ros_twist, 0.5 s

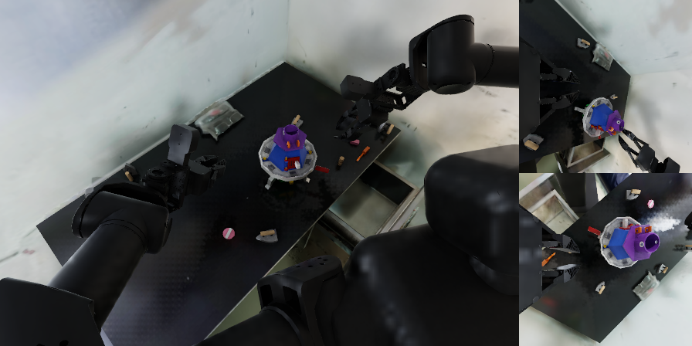R 461 -31 150, 22 33 -92, 97 -17 17, 28. L 415 336 165, 62 -53 -58, -64 -76 1, 17. Camera -29 326 767, 54 -12 -83, -21 -98 1

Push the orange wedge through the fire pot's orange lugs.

right_twist: {linear: {x: 0.015, y: -0.071, z: -0.046}, angular: {x: -0.13, y: 0.08, z: 0.41}}
right_gripper: {position: 0.027}
left_twist: {linear: {x: 0.000, y: 0.000, z: 0.000}, angular: {x: 0.00, y: 0.00, z: 0.00}}
left_gripper: {position: 0.018}
